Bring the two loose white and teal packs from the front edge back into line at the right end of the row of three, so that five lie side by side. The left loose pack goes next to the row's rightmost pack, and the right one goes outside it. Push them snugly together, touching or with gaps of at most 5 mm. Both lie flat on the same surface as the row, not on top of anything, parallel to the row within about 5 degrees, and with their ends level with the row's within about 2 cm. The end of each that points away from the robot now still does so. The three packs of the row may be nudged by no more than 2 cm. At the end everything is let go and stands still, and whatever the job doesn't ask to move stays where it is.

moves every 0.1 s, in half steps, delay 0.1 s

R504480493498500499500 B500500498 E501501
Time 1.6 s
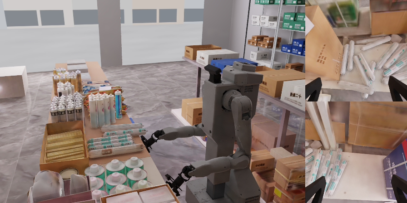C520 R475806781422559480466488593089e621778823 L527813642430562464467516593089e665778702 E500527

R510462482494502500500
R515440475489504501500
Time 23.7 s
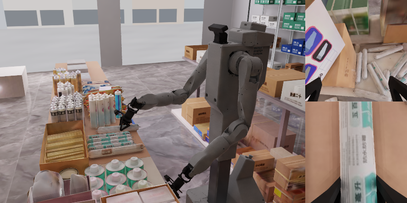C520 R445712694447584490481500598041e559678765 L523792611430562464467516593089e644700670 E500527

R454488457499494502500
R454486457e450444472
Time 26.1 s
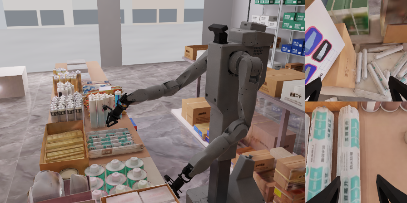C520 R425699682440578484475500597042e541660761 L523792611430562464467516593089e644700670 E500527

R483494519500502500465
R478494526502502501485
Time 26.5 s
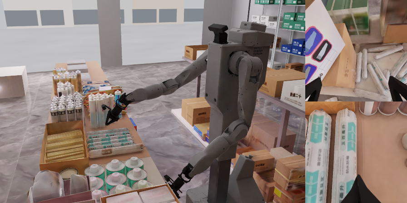C520 R423699684439578483474501597000e539658763 L523792611430562464467516593089e644700670 E500527

R496498507
R498498506
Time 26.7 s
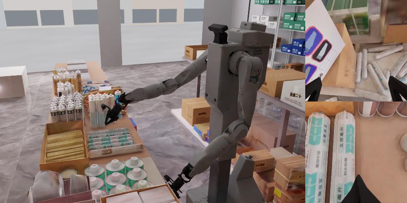C520 R422698685439578483474501597000e539657763 L523792611430562464467516593089e644700670 E500527

R498498506
R499496504
R498498506
R499498504
R499496504
R499496502
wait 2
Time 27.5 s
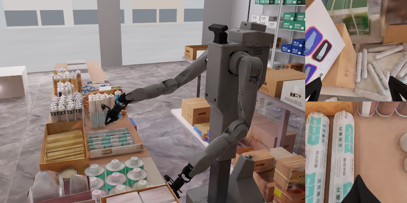C520 R422698685439578483474501597000e539657763 L523792611430562464467516593089e644700670 E500527

hold
R489510501501502498500
R479524499502502494500
R473542499503502492500
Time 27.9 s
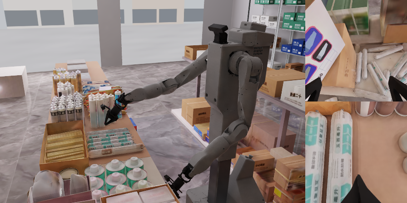C520 R422699686440578484475501597000e539657763 L523792611430562464467516593089e644700670 E500527

R479548488503500491500
R492544480503500491500
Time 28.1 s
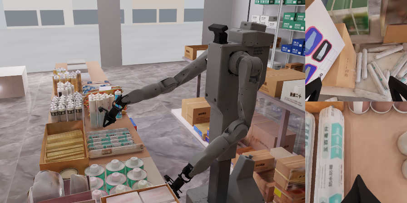C520 R418706688442580486476500597000e537653758 L523792611430562464467516593089e644700670 E500527

R501538479503500491500
R505518472
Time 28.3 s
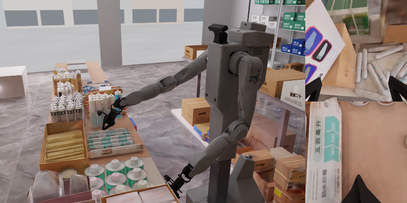C520 R417711687445583487476500597000e537649752 L523792611430562464467516593089e644700670 E500527

R509502469
R510494465
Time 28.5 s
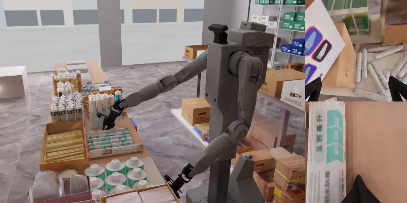C520 R417713685447584487476500597000e537647748 L523792611430562464467516593089e644700670 E500527

R510496465
R507498475
